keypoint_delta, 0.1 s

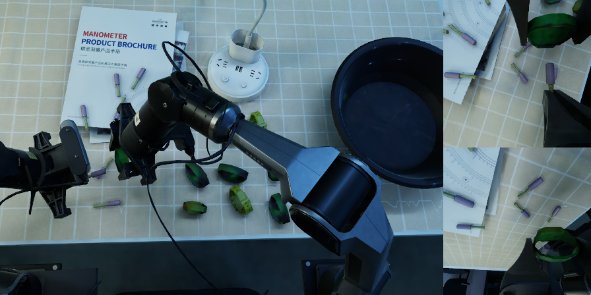R -117 738 211, -45 87 -19, 36 -2 -93, 51. L -190 746 180, 39 91 14, 35 0 -94, 5. Camera 851, 8 95 31, 100 -9 0

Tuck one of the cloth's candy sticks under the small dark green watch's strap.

R501500501502500491495501510 L501495502501499507504499497
